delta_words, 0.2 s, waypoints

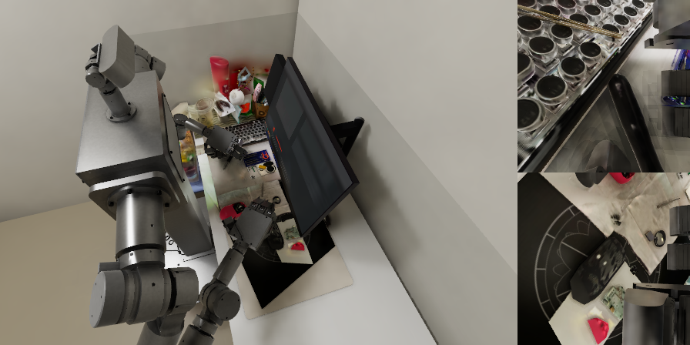R -18 833 363, -1 96 28, -86 14 -50, 61, tips -61 -57 143, -75 -126 141, -51 -144 139, -6 -90 63. L -130 950 765, 6 97 23, 100 -4 -8, 40, tips -57 84 127, -63 130 122, -39 154 127, -11 105 32. Camera 973, 0 82 57, 100 0 0

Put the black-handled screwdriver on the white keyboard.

R left 1 tipaway 0 open 2t500500500i501501500m500501500r500500501 L down 4 tipaway 0 open 2t500500500i500499500m500500500r500500500
